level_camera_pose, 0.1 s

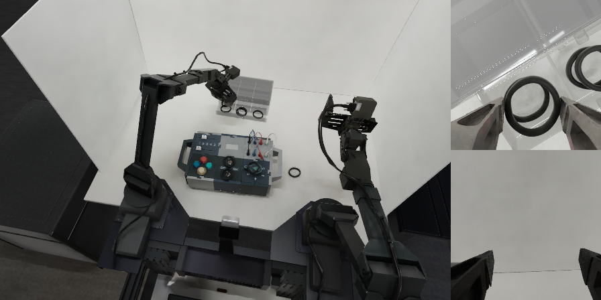R 353 603 584, 12 3 99, 99 6 -12, 67. L 1 886 857, 26 94 24, 70 -1 -71, 43. Camera 976, 0 83 56, 100 0 0
R588651396512503599599506488067 L500721464526594524570499429043

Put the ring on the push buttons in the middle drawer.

L500724463525594523570499428024
